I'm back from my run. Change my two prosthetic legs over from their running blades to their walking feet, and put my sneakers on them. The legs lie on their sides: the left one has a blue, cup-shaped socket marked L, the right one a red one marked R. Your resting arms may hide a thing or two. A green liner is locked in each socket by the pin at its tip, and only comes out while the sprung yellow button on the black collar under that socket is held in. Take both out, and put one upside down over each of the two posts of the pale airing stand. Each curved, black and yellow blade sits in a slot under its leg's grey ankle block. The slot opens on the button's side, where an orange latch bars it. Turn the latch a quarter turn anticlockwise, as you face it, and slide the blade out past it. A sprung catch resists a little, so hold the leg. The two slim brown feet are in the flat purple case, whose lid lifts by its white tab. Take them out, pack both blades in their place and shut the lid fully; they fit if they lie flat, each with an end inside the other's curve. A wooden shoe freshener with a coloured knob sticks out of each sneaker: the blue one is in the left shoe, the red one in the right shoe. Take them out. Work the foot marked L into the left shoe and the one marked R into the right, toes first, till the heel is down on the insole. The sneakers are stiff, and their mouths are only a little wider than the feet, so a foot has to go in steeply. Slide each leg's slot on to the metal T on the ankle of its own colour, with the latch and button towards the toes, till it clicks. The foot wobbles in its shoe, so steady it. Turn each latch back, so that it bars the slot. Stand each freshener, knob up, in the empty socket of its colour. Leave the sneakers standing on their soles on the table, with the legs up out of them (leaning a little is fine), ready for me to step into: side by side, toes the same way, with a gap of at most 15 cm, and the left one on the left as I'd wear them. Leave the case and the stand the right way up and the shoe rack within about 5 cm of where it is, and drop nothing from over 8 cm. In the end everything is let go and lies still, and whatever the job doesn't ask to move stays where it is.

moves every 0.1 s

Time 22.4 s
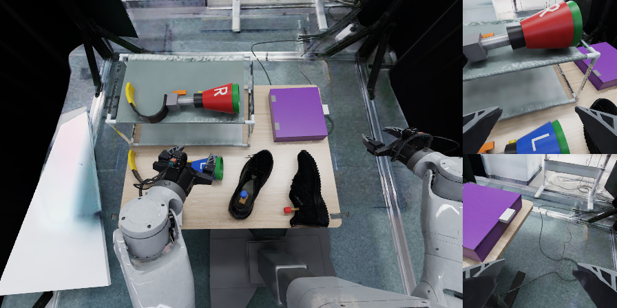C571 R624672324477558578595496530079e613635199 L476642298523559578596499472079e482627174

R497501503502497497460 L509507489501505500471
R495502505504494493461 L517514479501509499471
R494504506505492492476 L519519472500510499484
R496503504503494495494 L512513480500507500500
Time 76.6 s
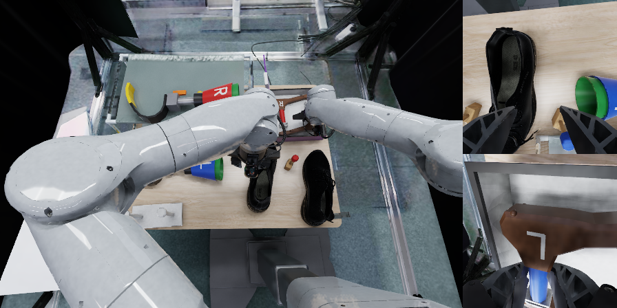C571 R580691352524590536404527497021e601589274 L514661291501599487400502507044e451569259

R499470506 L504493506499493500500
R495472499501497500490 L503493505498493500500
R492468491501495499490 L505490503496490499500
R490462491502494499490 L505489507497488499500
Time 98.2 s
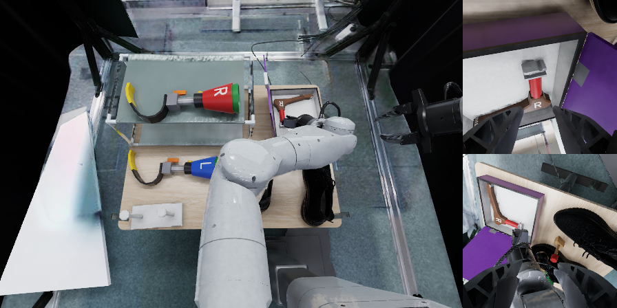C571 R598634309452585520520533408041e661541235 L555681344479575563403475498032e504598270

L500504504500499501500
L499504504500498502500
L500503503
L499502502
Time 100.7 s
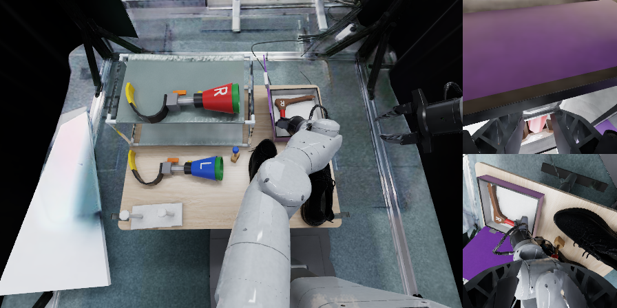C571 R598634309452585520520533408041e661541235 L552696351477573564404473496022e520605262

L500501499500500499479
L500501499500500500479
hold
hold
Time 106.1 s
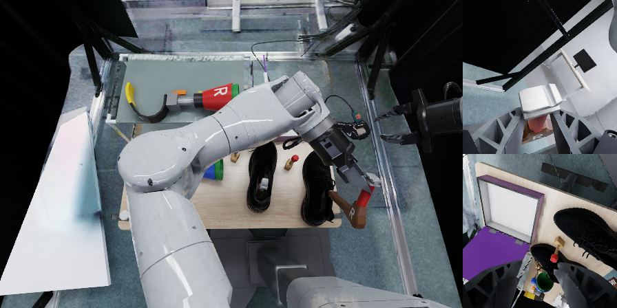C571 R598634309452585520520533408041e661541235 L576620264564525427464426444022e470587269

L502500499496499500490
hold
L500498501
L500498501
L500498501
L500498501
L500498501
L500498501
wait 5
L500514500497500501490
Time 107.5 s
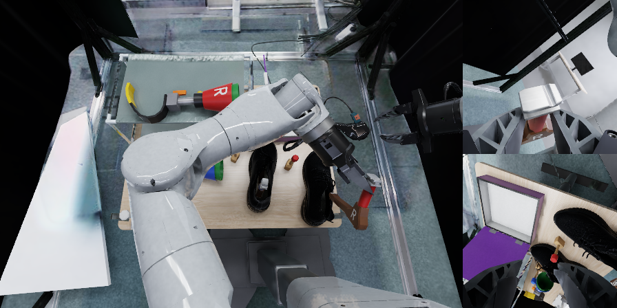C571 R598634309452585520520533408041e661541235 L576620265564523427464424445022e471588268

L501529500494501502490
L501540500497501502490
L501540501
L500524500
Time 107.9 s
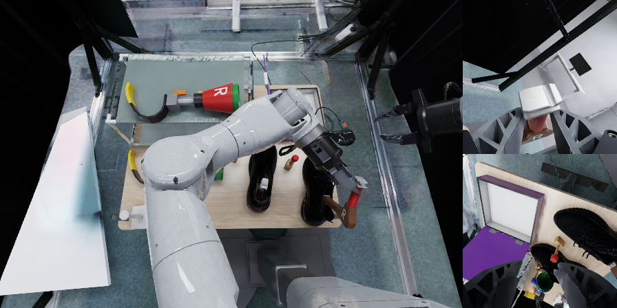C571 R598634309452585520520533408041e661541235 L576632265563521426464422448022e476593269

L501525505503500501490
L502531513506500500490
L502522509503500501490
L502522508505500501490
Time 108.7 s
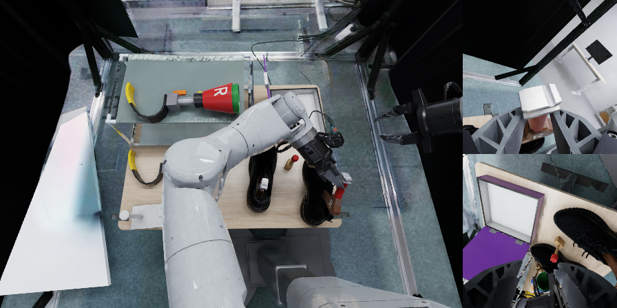C571 R598634309452585520520533408041e661541235 L578650272565534431463435433022e481595269

L499517497516500499490e485492499
L498514495517501499490
L498513492517501498490
L499513490516501498490
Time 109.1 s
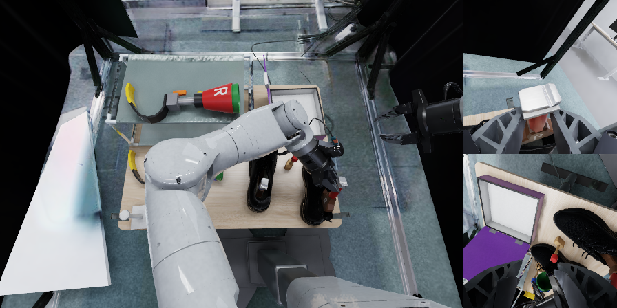C571 R598634309452585520520533408041e661541235 L577656272566548442462455419022e475593268

L498515487516501498490
L499516486516501498490
L499517485514501498490
L499516485512501498490e486508488
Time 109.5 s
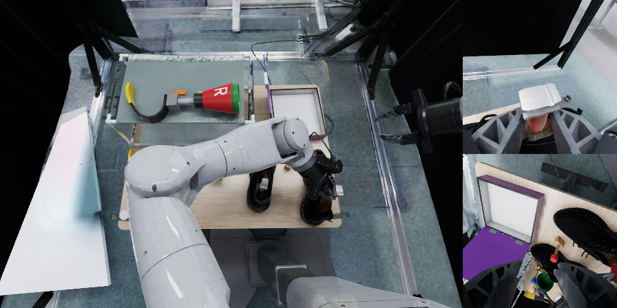C571 R598634309452585520520533408041e661541235 L576663268567558454460476411022e468593265

L498514487509500499490e489508489
L500509490507500498490
L501508493506501499490
L500509493505501500490
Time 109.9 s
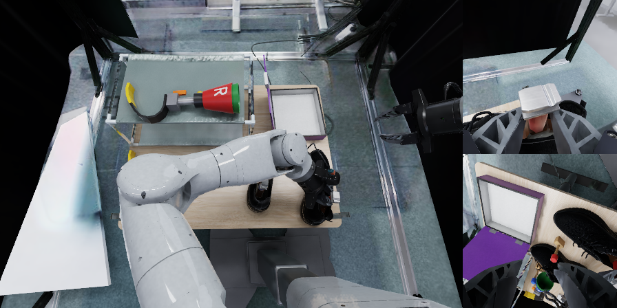C571 R598634309452585520520533408041e661541235 L576667266568562461460487409022e465595262

L500507493504500499490
L499506494503500499490
L499506494503500500490
L500506495503500500490
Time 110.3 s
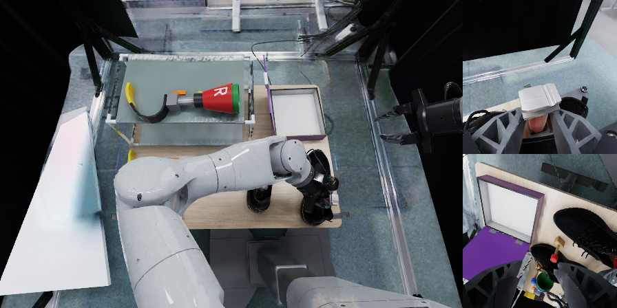C571 R598634309452585520520533408041e661541235 L576669264569563465460492409022e463596261

L500506494503501500490
L500504495
L500502496500500500517
L500502498500500500517
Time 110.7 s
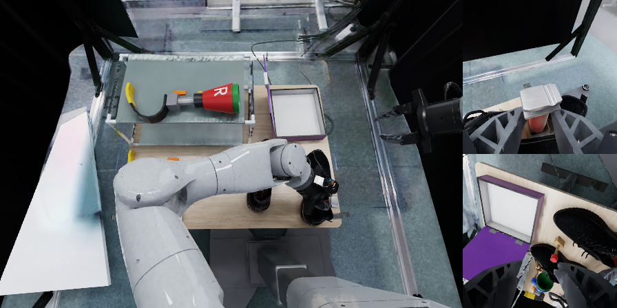C571 R598634309452585520520533408041e661541235 L576670263569564466460494409030e463596260

L500502498500500500513
L500502498
L500502498
L500502498
L500502498
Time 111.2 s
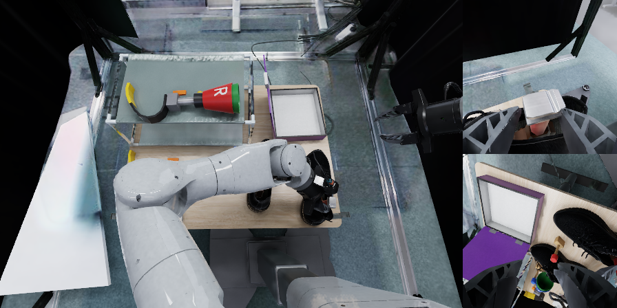C571 R598634309452585520520533408041e661541235 L576670263569564466460494409037e463596260

L499501498
hold
hold
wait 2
L484486509
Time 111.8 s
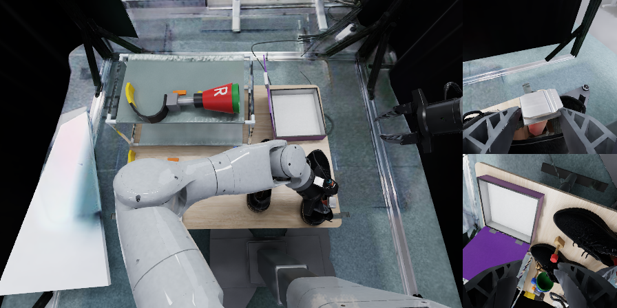C571 R598634309452585520520533408041e661541235 L575670263569564465460493409037e462595260

L468472518
L469471527503498501500
L477477526504498502500
L479480523503499503500
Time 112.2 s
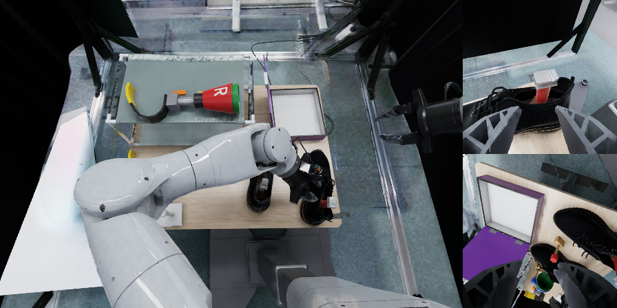C571 R598634309452585520520533408041e661541235 L563660272567566468461495408037e454588257

L487488517
L488488518502498502500e494496496
L482486522503498503500e492494495
L479482528504497503500
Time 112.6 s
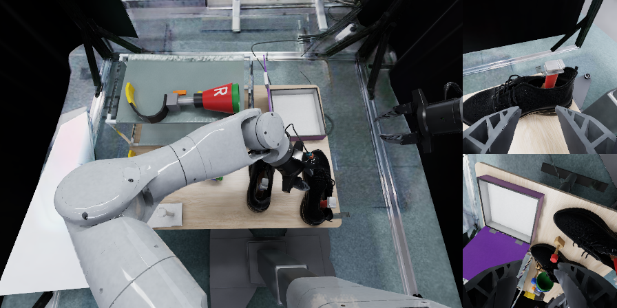C571 R598634309452585520520533408041e661541235 L556655279565570471463496407037e451584256

L487488519502498502500
L487488519503497503535
L481485521504496505535
L478480526505496505521
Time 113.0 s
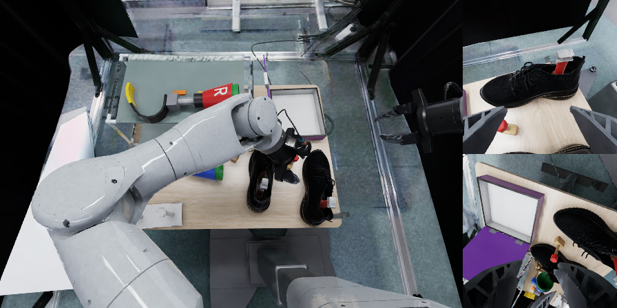C571 R598634309452585520520533408041e661541235 L549650287562575477468498405069e448580255

L487486516503498502500
L482483521504496504500
L470476530506494508500
L465468537509492510500
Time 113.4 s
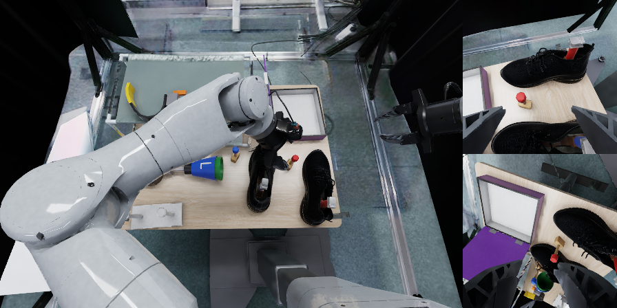C571 R598634309452585520520533408041e661541235 L539643297556582487475502403071e445574253

L465468535509491510500e491486492
L470472528507492509500e494491493
L476477524506493507500
L478479521505494507500
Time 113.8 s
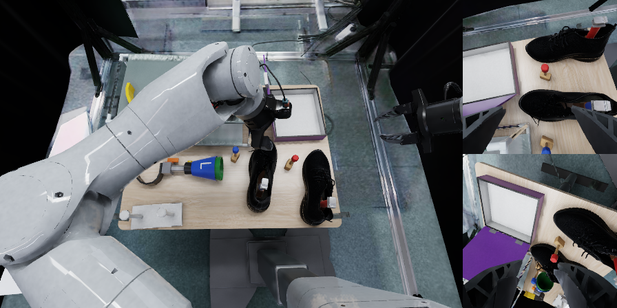C571 R598634309452585520520533408041e661541235 L527633308545589501485508401071e443570251

L486486513503496505500
L484487514503495505500
L476486517504494508500
L472482521505493509500
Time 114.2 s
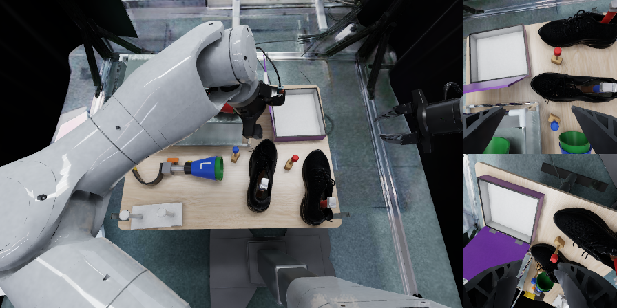C571 R598634309452585520520533408041e661541235 L518628315535593509492513401071e442566250

L484488513503496505500
L483491513502496505500
L474491516501494508500
L471487520502493510500
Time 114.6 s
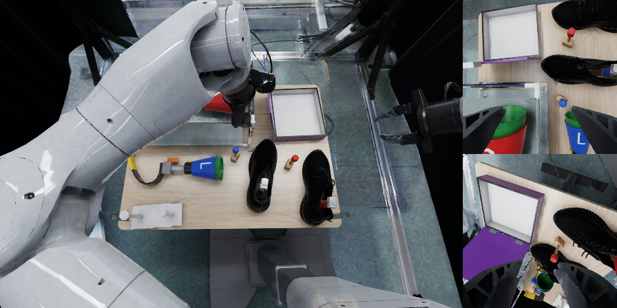C571 R598634309452585520520533408041e661541235 L509624321525596514498515401071e443562251

L483492513502496506500
L483496512500497506500
L473498516499496509500
L469496520499495510500
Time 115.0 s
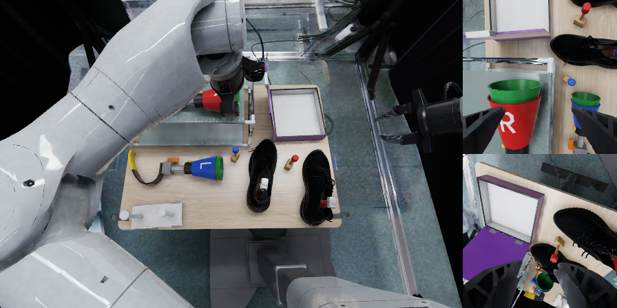C571 R598634309452585520520533408041e661541235 L499622327512598516502515401071e445559253

L481497512499497506500
L482502511498499506500
L474508514495500508500
L471509515495499508500e515487513
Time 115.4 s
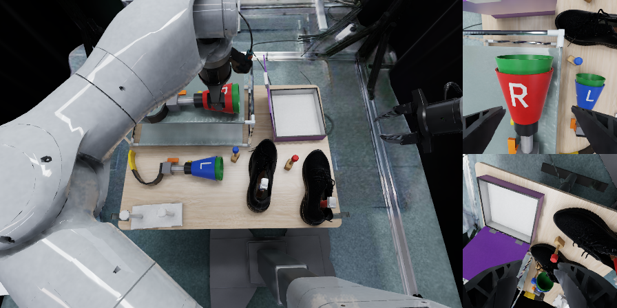C571 R598634309452585520520533408041e661541235 L490624332502599511501511401071e449556257

L480505511497499505500e511486508
L483505509497501505500
L485507508496502505500
L486508507496501504500
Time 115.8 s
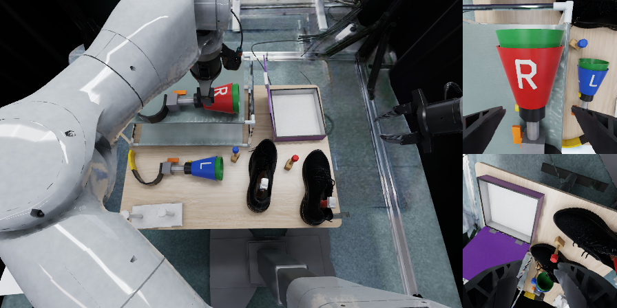C571 R598634309452585520520533408041e661541235 L483627336495600506499506400071e453553260

L489507506497500503500
L491506505497500502500e510492507
L494505503498501502500e510490506
L491502504499501503500
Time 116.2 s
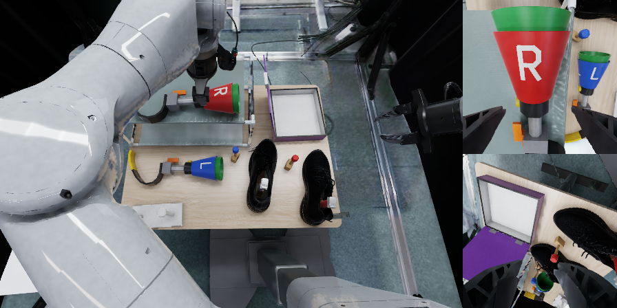C571 R598634309452585520520533408041e661541235 L480629337492600503498503400071e457552263

L494502503
L496502503499500501500
L497503502498500501500e508494505
L497502502498501501500e509492505
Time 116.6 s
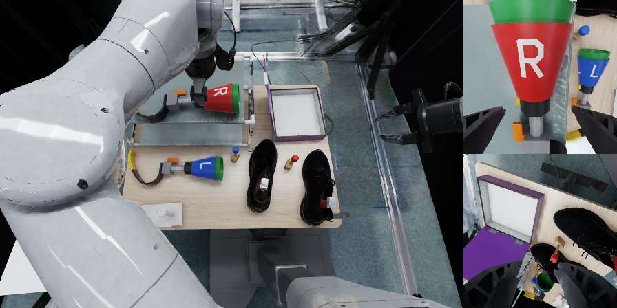C571 R598634309452585520520533408041e661541235 L478631338492600501497500400071e459551264

L494500503
L497499502
hold
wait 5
L498512502499499501500
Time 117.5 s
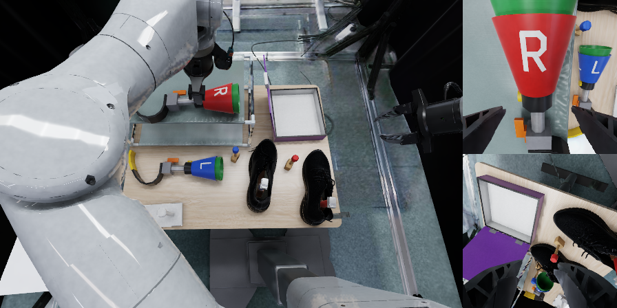C571 R598634309452585520520533408041e661541235 L477631339490600501497500400071e460550265

L497521503499498501500
L497519500
L497516499499498500500
L498515500
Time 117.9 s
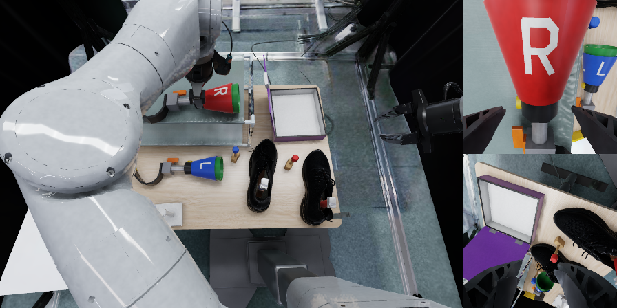C571 R598634309452585520520533408041e661541235 L476638339490599499499499400071e461553266

L499515500
L499510500e504498502
L499508499e504497502
L496506500
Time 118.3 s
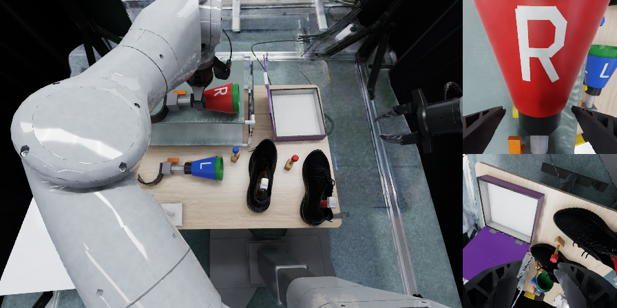C571 R598634309452585520520533408041e661541235 L476642340490599499500499400071e462554267

L498506500
L500507499
L500507499
L499507499
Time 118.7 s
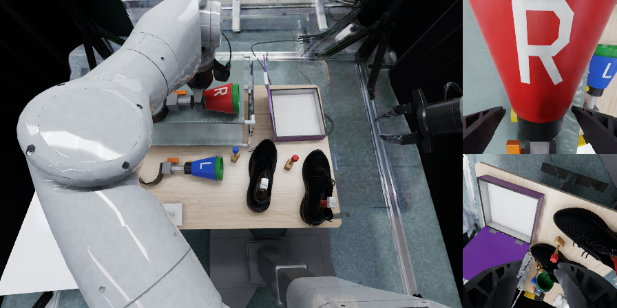C571 R598634309452585520520533408041e661541235 L475644340490599499500499400071e463555267

L499507499
L500504499500500500460
L500502499500500500460
L500501499500500500460
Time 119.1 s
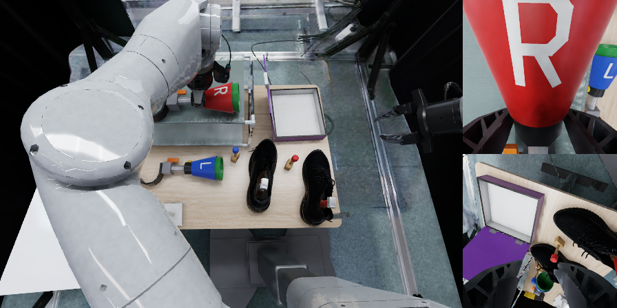C571 R598634309452585520520533408041e661541235 L475645340490599499500499400045e463555267

L500501499500500500460
L500501499500500500460
L500501499500500500460
hold
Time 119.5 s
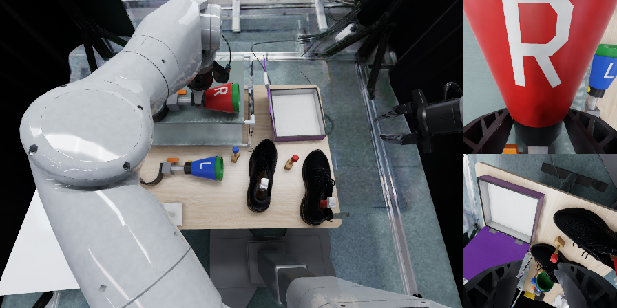C571 R598634309452585520520533408041e661541235 L475645340490599500500500400045e462555267

hold
hold
hold
R486504495501507504460
R472508491502513508460
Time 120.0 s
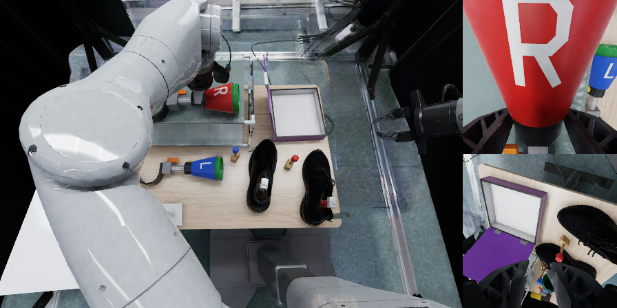C571 R594635310450583526512536407016e662542234 L475645340490599500500500400045e462555267

R477507488500508506474
R483506491500506504495 L502486499
R482505497501509505500 L504471498500500499490
R479506495500510506500 L505460501
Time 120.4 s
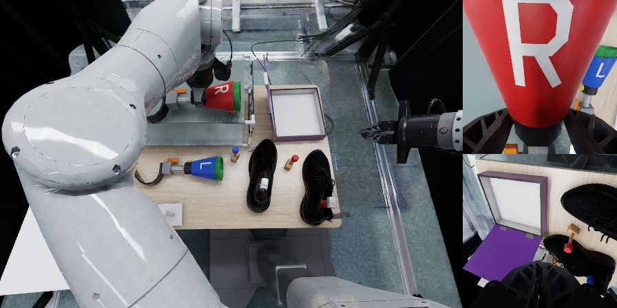C571 R586637308448579534497537407000e663545233 L476639338490599498500498400045e461552266

R487504496500506504500 L503472503
R489503500500506504500 L515483499506501497490
R488502507501510504500 L526487491508501495490
R486503506500510504500 L534483488509503494490e483486482
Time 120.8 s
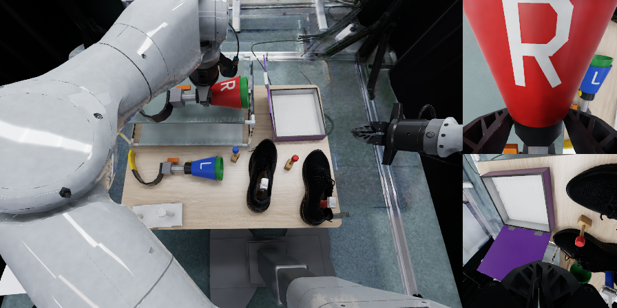C571 R582638309448575541482538409000e663547235 L483633335495600505499505400045e456548261

R490503502500506503500 L523487494506503496490
R492502506500506502500 L521489493505503496490
R491501513499510503500 L526490490508502495490
R490500515500510503500 L534487487509504494490
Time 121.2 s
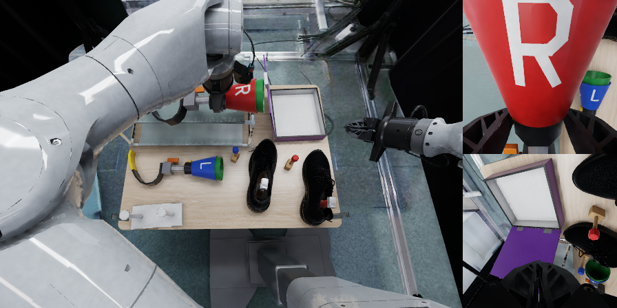C571 R578638314451573548469537412000e661548239 L493630330502599514496514401045e451546256

R494501509500506501500 L524489492506503496490
R494501510499507502500 L523489493507504495490
R493500517500511503500 L527487490510506494490
R492500518500511503500 L532485486509508494490
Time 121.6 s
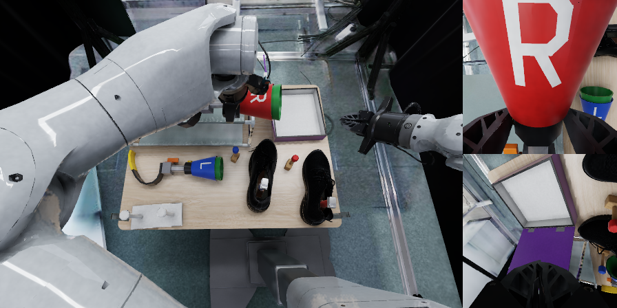C571 R576637320455571555456536418000e658549244 L504627325510597524491524403045e446547251

R491499520499512503500 L533484485510509494490
R492498523499513503500 L532484486511510493490e486512486
R492498519499510503500e492508514 L526486488509509494490e488512489
R494498522499511503500e491509514 L526487487508509494490
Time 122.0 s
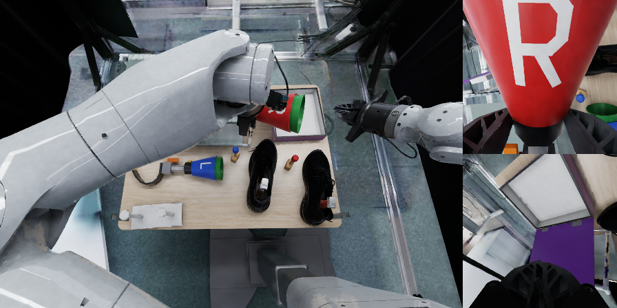C571 R573636329462570561440532427000e654550251 L515622318522592533481537409045e441550246

R494497528498515504500 L528485486510511493490
R494497520499510503500 L522488489508509495490
R493496521499510503500 L521488489507510495490
R494495527497515504500 L526485486509513493490
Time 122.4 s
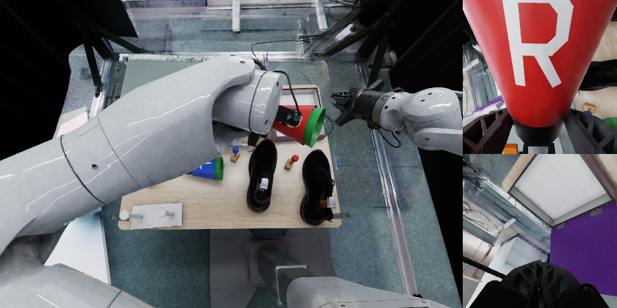C571 R572635339471570566425526439000e649552257 L525619312535586538471548417045e438552242

R493495518498509502500 L517488491507508495490
R493495517498509502500 L517489490507508495490
R494494523496515504500 L523486488509512492490
R490490526495517505500 L526486482509515491490e491514486
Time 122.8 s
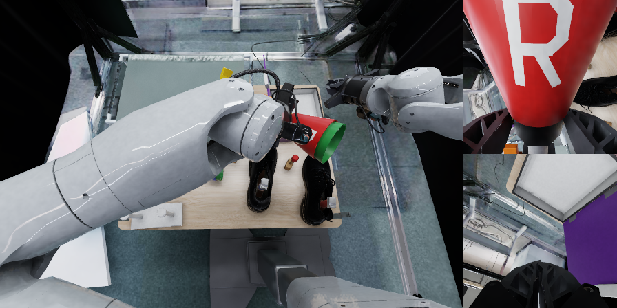C571 R569632348480572567414519454000e642553263 L533615306549578539464559428045e435555237

R491490525495516505500 L524486484509515491490e492515487
R489489519494515505500e479506514 L523487484508514489490
R489489514492516505500e479505513 L522488484507514489490
R485488505491514505500 L520490484507514489490
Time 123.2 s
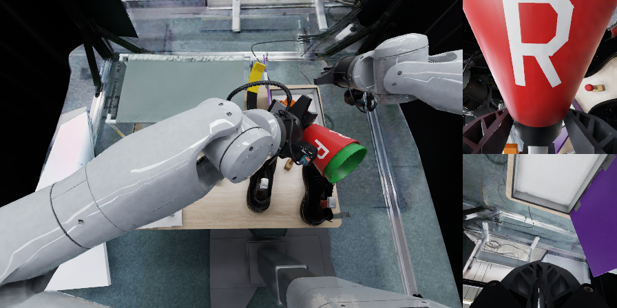C571 R566628354491578562404509474000e633554269 L543610298568565534459572444045e432560232

R484488498490513504500 L519491484507514489490
R484487490488512504500 L517495484505512488490
R483486485487511504500 L516497485504511486490
R482486479487509504500 L513500487503509485490
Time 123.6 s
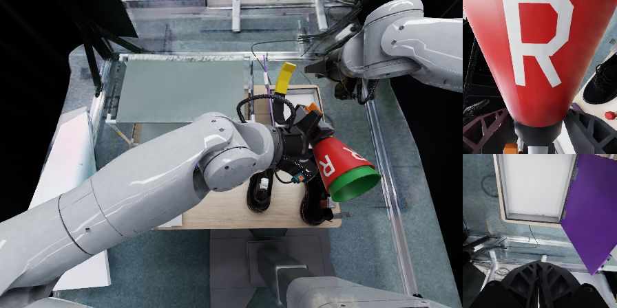C571 R560624348496588547400500491000e626552272 L551608290585548524465583457045e431563229

R482487473487507503500 L509502490502507486490
R487490480492504502500 L505502494501504490490
R489492479494501501500 L503504496501502491490
R490495471491500500500 L503504497502501489490
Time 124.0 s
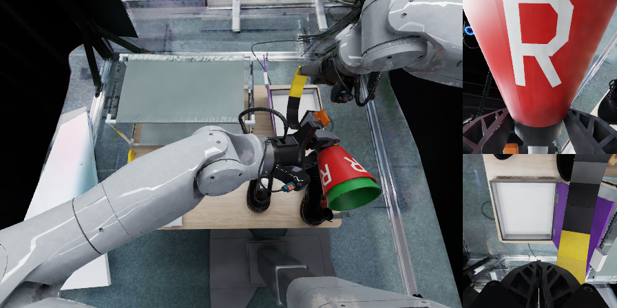C571 R555622337496594533400496498000e623549272 L554609286593533519476589462045e431566229

R487494467491500500500e497498500 L503507495500501488490
R491495480495500500500e498498500 L501505498500500492490
R490497478494499501500 L500506499500498492490
R490497470492500501500 L501506499500497489490
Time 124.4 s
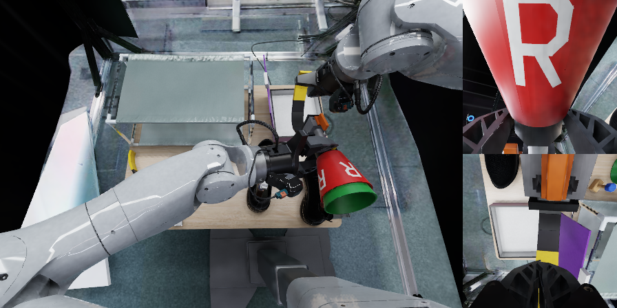C571 R551620326495597523400496498000e622548272 L554612285596519520490592462045e431569229

R488495467491500500500 L500511497499497488490
R492496480495499500500 L500507499499498493490
R492495480495499500500e495486497 L500508499499498493490
R490495470492500500500e493482497 L500507500500497489490e503515504
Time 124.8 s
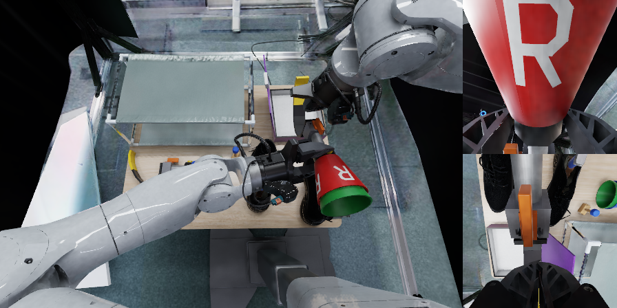C571 R546619315494599511400495498000e620545272 L554615284597506524503592462045e432572230

R490494471493500500500 L500512498499497489490e504517505
R494497481495500500500 L500506500499497492490
R495498483495500500500 L500502501500499497490
R494497482495500500500e493486497 L500499502
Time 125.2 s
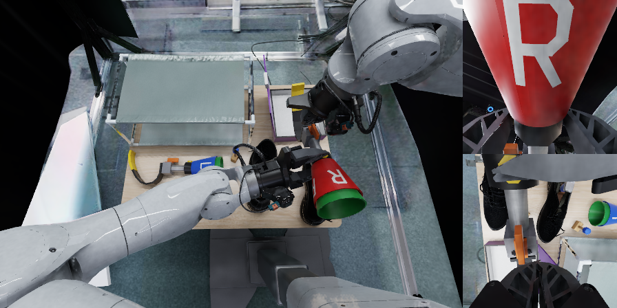C571 R543618306494600502400494499000e619542272 L554618283596499526512591461045e433576231

R494497484496500500500e493483495 L501497502
R498497489498500499500 L501497501
R498499491498499500500 L501497501
R497499492498499500500 L501497502
